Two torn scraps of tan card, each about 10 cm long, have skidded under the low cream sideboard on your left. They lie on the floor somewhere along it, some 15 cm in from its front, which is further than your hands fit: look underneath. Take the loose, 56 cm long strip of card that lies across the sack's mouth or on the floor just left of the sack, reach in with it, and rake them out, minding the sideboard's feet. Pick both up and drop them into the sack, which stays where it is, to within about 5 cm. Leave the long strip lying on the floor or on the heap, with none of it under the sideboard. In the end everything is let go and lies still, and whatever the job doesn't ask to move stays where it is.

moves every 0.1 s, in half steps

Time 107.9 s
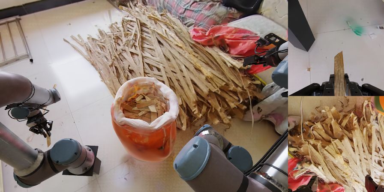C558 R628634374502586551400502502087 L350752330516588456405502469021

L584386607507510501490
L595380606507512501490
L574408580504508500490
L580406578504508500490
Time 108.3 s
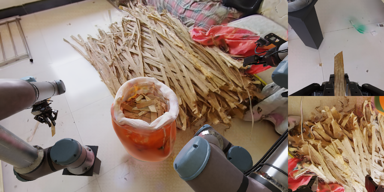C558 R628634374502586551400502502087 L360738342514589457404502473021

L587404575504510500490
L597394579507510501490
L611386579507512501490
L621380577507512501490
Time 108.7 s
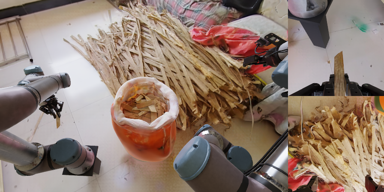C558 R628634374502586551400502502087 L371726351512590459403502477021

L595408558505508502490
L600406551505508502490
L603404547507508501490
L617394545507510501490
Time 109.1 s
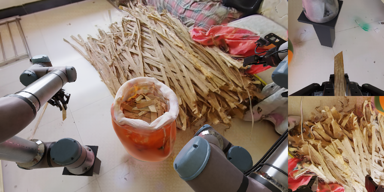C558 R628634374502586551400502502087 L384715358509592461402502481021

L628386545507510501490
L636380539507512501490
L606408526504508500490
L609406523504508500490
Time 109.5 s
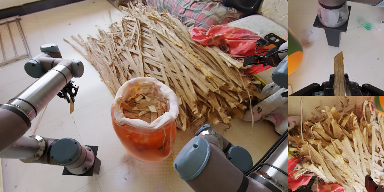C558 R628634374502586551400502502087 L399701363507593463401502485021

L613404516504510500490
L625394513506510499490
L637386506507512501490
L606410502504508500490
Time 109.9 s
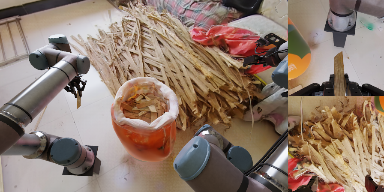C558 R628634374502586551400502502087 L413689365505594465401502490021

L610408496505508502490
L613404492505508502490
L627394488507510501490
L636386484507512501490
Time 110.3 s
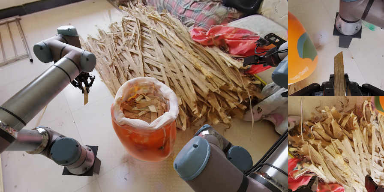C558 R628634374502586551400502502087 L427678364503594467400501493021

L606410487504508500490
L609408483504508500490
L613404482504508500490
L625394480507510501490
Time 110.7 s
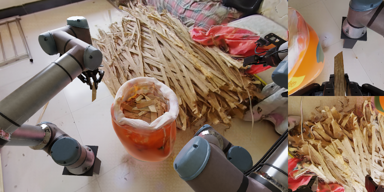C558 R628634374502586551400502502087 L440666363502595469400501497021

L635386478507512501490
L606410482504510500490
L610410481504510500490
L613406482504508500490
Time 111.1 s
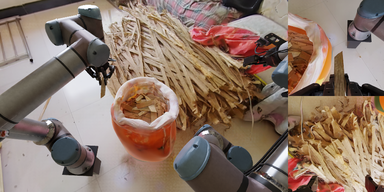C558 R628634374502586551400502502087 L455654360500596472400501502021

L625396480505510502490
L601416485505508502490
L571442487503506501490
L541466492
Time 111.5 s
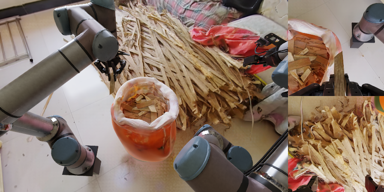C558 R628634374502586551400502502087 L467644358499597474400500505021

L521484497
L511492499
L504498500
hold
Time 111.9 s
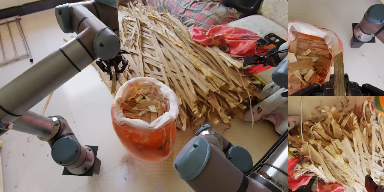C558 R628634374502586551400502502087 L469642358499597474400500505021

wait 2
L524516500
L578554497
L646606484
L698652462
L670632462
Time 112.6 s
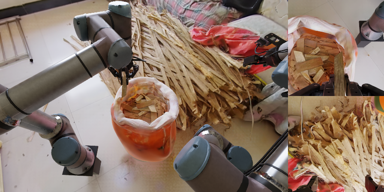C558 R628634374502586551400502502087 L483652357499597474400500506021

L669640447
L634616447
L595586459
L561556470
